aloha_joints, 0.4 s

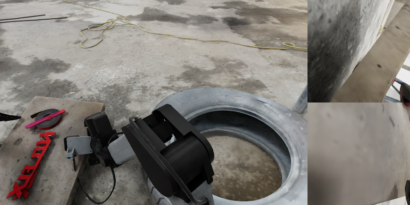R joints 50 121 70 21 4 -74, 371 198 79, 61 62 -50, 51 18 84, 97. L joints 56 144 109 -81 70 9, 361 482 73, 69 -65 -31, 43 2 90, 97. Camera -126 -109 630, 79 15 -59, 18 -98 0
[0.973, 2.505, 1.910, -1.422, 1.214, 0.154, 0.98, 0.879, 2.115, 1.219, 0.372, 0.070, -1.292, 0.99]

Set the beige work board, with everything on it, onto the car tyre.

[0.932, 2.461, 1.884, -1.474, 1.299, 0.175, 0.97, 0.872, 2.103, 1.291, 0.327, -0.058, -1.337, 0.98]
